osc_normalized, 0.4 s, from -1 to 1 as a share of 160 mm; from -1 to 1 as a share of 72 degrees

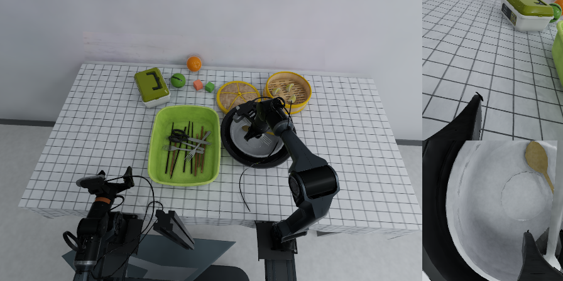R 354 -215 131, 20 -7 -98, 67 -72 19, 22. L 172 308 117, 93 5 -37, 13 -97 19, 100. Camera -107 -42 908, 47 1 -88, 4 -100 1

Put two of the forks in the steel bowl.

[0.018, -0.112, -0.372, -0.036, 0.111, 0.067, 1.00, 0.000, 0.000, 0.000, 0.000, 0.000, 0.000, -1.00]
